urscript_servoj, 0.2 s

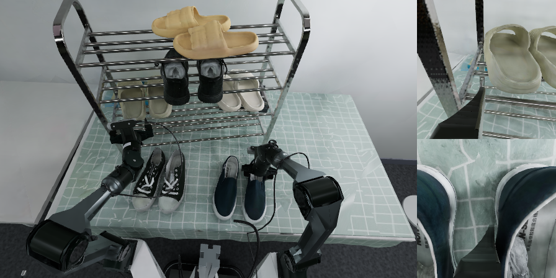R joints 20 104 -63 0 50 23, 316 -197 28, 2 -2 -100, -6 -100 2, 69. L joints -15 70 -41 -73 -33 56, 388 298 256, 92 28 -26, 29 -96 0, 92. Camera -113 10 907, 57 1 -82, 5 -100 3
servoj([0.3450, 1.8140, -1.0987, -0.0015, 0.8705, 0.3934]) # right
rq_move(70) # right
servoj([-0.2654, 1.2261, -0.7171, -1.2812, -0.5737, 0.9715]) # left
rq_move(9) # left

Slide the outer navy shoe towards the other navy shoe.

servoj([0.3552, 1.8203, -1.1004, 0.0006, 0.8450, 0.3928]) # right
rq_move(19) # right
servoj([-0.2083, 1.2895, -0.7486, -1.1561, -0.5194, 0.8654]) # left
rq_move(7) # left
